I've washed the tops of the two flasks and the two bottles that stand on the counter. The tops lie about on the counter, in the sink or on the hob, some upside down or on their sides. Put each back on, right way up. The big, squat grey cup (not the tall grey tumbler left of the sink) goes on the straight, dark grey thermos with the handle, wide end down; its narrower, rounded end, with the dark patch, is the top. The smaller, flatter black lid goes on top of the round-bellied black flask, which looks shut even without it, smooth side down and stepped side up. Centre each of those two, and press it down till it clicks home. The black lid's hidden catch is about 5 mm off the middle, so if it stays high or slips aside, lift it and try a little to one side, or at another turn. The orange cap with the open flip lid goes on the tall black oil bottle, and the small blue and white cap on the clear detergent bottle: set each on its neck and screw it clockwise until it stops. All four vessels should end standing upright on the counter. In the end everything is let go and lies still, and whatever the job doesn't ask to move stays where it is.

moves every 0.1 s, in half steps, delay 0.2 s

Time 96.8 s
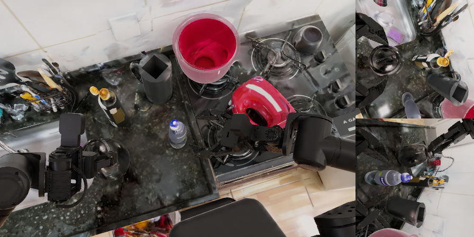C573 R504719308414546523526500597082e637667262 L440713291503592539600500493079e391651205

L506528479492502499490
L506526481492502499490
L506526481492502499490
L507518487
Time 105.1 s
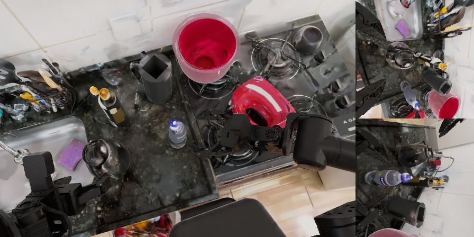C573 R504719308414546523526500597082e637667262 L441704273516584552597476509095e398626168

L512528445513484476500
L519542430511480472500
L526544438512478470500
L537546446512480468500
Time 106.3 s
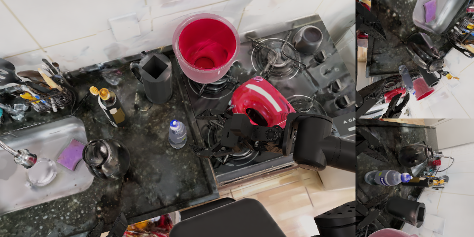C573 R504719308414546523526500597082e637667262 L457722250530554579566429524095e421626140

L539518499505490487500
L536516501503492486500
L528514501502494490500
L522510502503494493500
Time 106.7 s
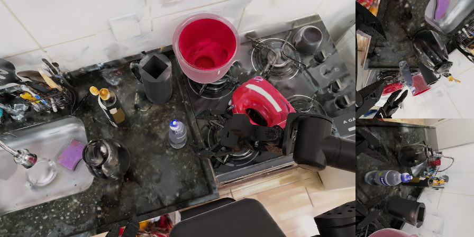C573 R504719308414546523526500597082e637667262 L466726250529548583555421526095e419636140

L514508501503496494500
L510506502
L508504501500498498500
L508504501501496496500e530516479
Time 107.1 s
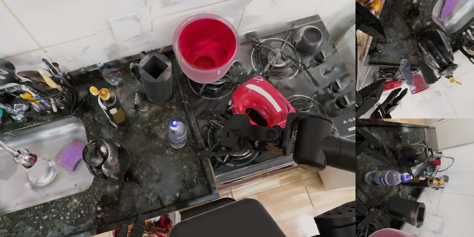C573 R504719308414546523526500597082e637667262 L470728250529545585550418526095e420642139

L508506501e539516475
L506504503502496498500
L506504503
L504504501500498498500
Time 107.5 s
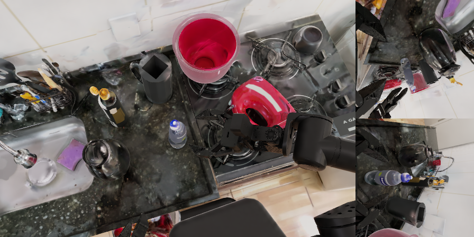C573 R504719308414546523526500597082e637667262 L472728251529543585548416526095e424645136

Le528506483
Le527504485
L493500503
hold
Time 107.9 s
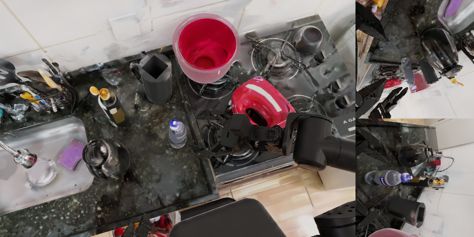C573 R504719308414546523526500597082e637667262 L473729251529543586547416527095e427646134

hold
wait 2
R517508517496504497500e504488503
R563524567491514492500e513462505
R625532635488528490500e523430506
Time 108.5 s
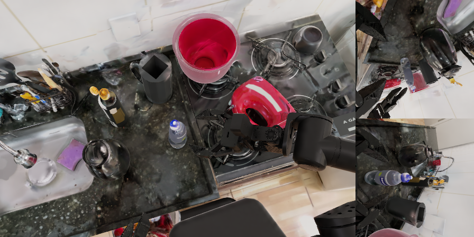C573 R505719309415547523527501596082e638664262 L473729251528543586547416526095e429646133

R680516691490542488500e528406503
R707484708498548489500e525398499
R693454685505544495500e517408495
R637456626507530495500e509438496
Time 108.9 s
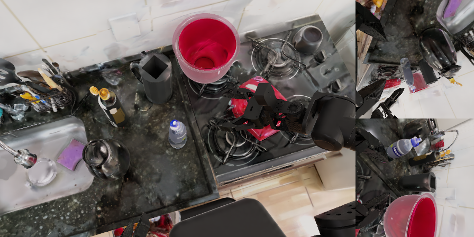C573 R530723335423553536546508588082e641654262 L473729251528543586547416526095e429646133

R563476555505512497500e503474496
R512490512
hold
hold
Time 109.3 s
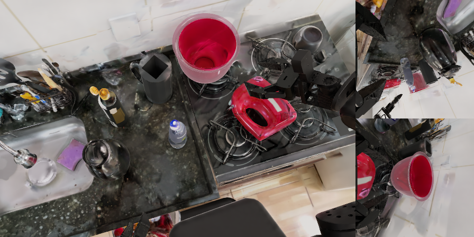C573 R552716356431553550561504579082e643642262 L473729251528543586547416526095e429646133

hold
R511502516500504500500e500506502
R539506554500516498500e497516506
R579512600503532494500e492532511
R615514636505546493500e487544516
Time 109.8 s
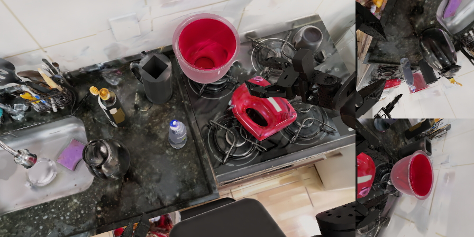C573 R555717360434554553564504576082e642644262 L473729251528543586547416526095e429646133

R645520649503556494500e479554523
R662528644499562496500e472558529
R670538626494564497500e465560536
R663548598488564498500e460558539
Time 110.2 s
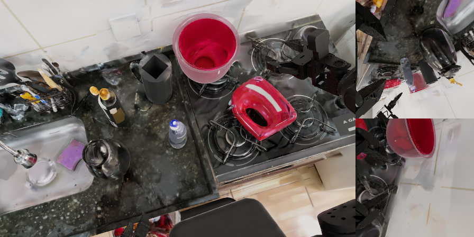C573 R584723388462556573588498547082e639653266 L473729251528543586547416526095e429646133

R644558568486560499500e456552541
R614558542485550503500e456542539
R586558518483540503500e459534535
R558548507485530503500e466524528
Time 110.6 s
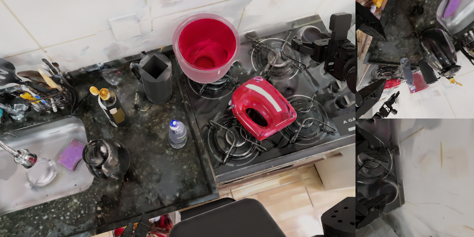C573 R616735401496565576600499507082e631663273 L473729251528543586547416526095e429646133

R526526503491518502500e478514518
R506508501498508502500e490506508
R497500504
hold
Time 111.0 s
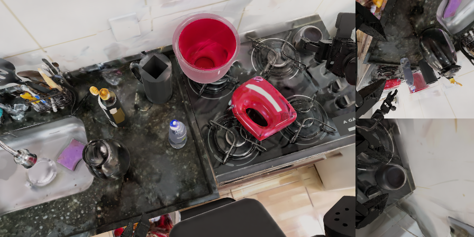C573 R624742402506570571600500492082e627667277 L473729251528543586547416526095e429646133

hold
hold
hold
R497502506502500500513
R498504510506500499513
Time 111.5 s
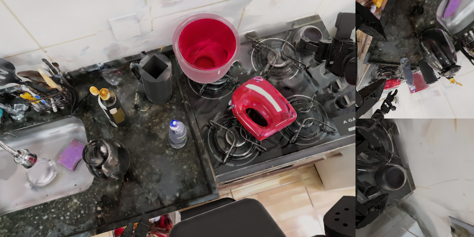C573 R624742402506570571600500492082e626667277 L473729251528543586547416526095e429646133

R497510516506500499511
R499520514504500499505
R497520516
R499516516
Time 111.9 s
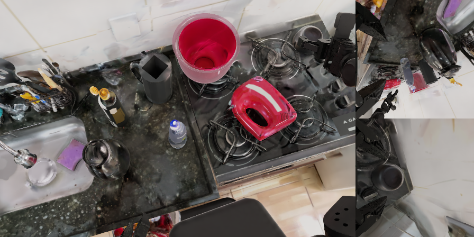C573 R624743405507567574600500492094e625668278 L473729251528543586547416526095e429646133

R498508512
R498506510
R500508512
R500510510
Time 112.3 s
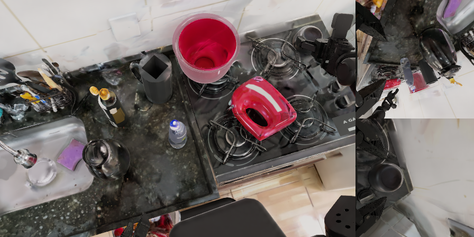C573 R624746407507567574600500491095e621670280 L473729251528543586547416526095e429646133

R498508510
R498508510
R500508510
R499504508
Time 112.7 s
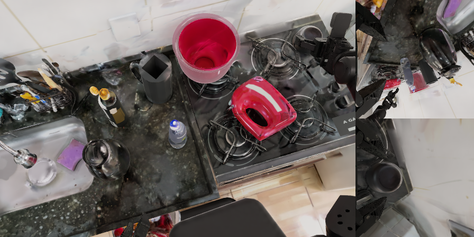C573 R624747409507567574600500492095e619671282 L473729251528543586547416526095e429646133

R499504508
R499506508
R499506508
R499506508
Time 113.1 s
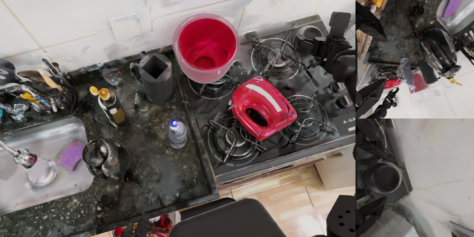C573 R624749410507567574600500491095e616671284 L473729251528543586547416526095e429646133

R499504508
R499504506
R500504508
R500506508
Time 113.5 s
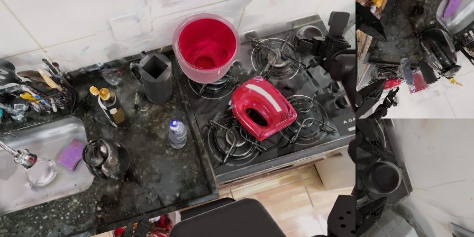C573 R624750412507567574600500491095e613672286 L473729251528543586547416526095e429646133

R499506508
R497504506
R499502506
R499504506
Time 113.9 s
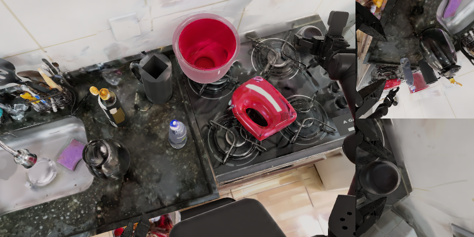C573 R624751413507567574600500491095e611672288 L473729251528543586547416526095e429646133

R499502504
hold
hold
hold
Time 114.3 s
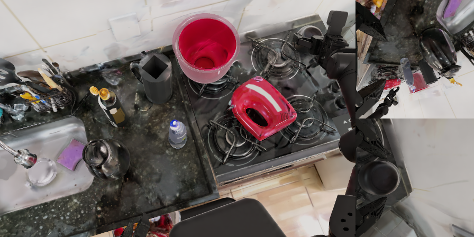C573 R624752414507567574600500491095e609671289 L473729251528543586547416526095e429646133

R500500500500500500460
R500500500500500500460
R500500500500500500460
R500502500500500500460
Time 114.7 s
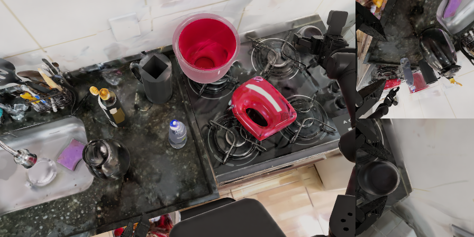C573 R624751414507567574600500491091e609671289 L473729251528543586547416526095e429646133

R500502500500500500460
R500500500500500500460
R500492498
R500484500
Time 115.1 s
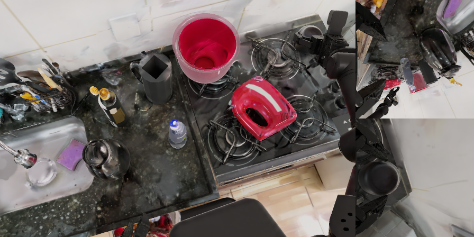C573 R624751414507566574600500491090e609671289 L473729251528543586547416526095e429646133

R502474500
R502470500
R502468500
R504478501
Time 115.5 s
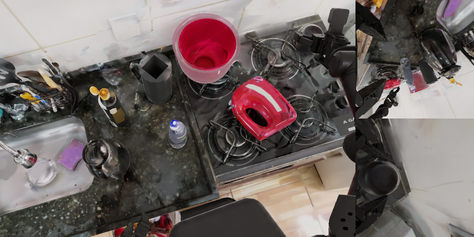C573 R624747414506567574600500492090e612670288 L473729251528543586547416526095e429646133

R502482500
R502480500
R502484500
R504492501
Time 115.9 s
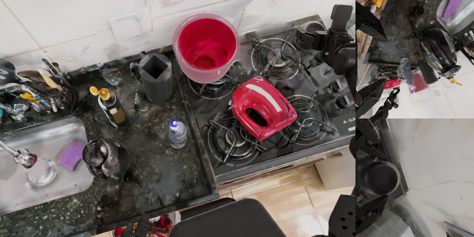C573 R624744414506567574600500492090e614669287 L473729251528543586547416526095e429646133

hold
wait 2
R493476505502498502490e506492499
R476416518503492505490e520466502
R457338524505484507490e539436499
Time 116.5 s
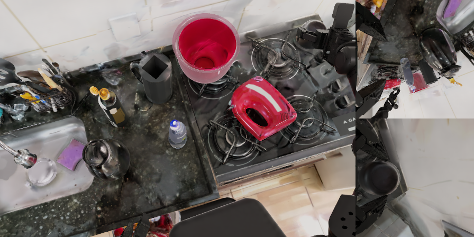C573 R624742414506567574600500492090e617666287 L473729251528543586547416526095e429646133

R444270516509476508490e552410494
R443244487509470504490e561400479
R454256451507468497490e562400465
R463296424503472493490e555414457
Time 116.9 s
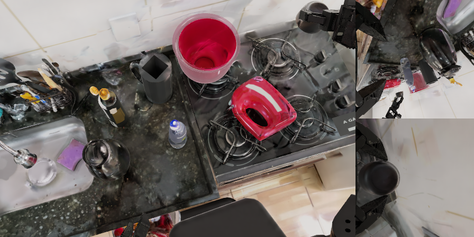C573 R613712414492566574600505506090e623656285 L473729251528543586547416526095e429646133

R478346421502478490490e545436458
R492408444501486492490e528460471
R498458477503494496490e513484486
R499490494
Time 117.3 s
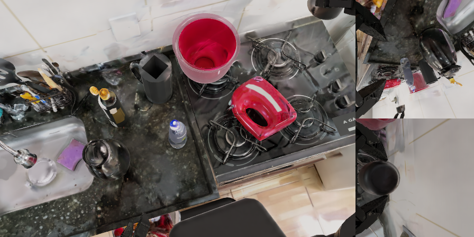C573 R606677400482567572597501524090e633641278 L473729251528543586547416526095e429646133

hold
hold
hold
hold
